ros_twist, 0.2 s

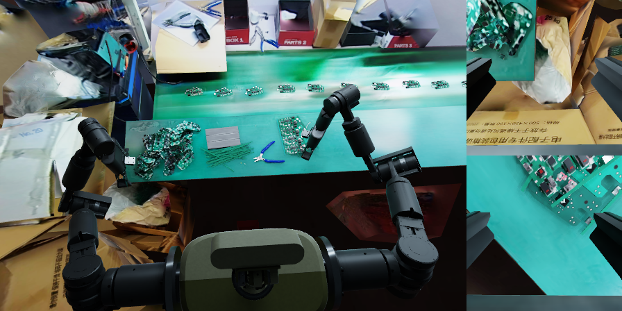R 482 -310 63, 1 -4 -100, 84 -54 3, 78. L 397 419 121, -6 -1 -100, -100 -6 6, 78. Camera -8 44 1184, 40 -3 -92, -6 -100 0

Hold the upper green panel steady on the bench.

right_twist: {linear: {x: 0.068, y: 0.051, z: -0.023}, angular: {x: -0.19, y: -0.01, z: 0.85}}
right_gripper: {position: 0.078}
left_twist: {linear: {x: 0.000, y: 0.000, z: 0.000}, angular: {x: 0.00, y: 0.00, z: 0.00}}
left_gripper: {position: 0.078}
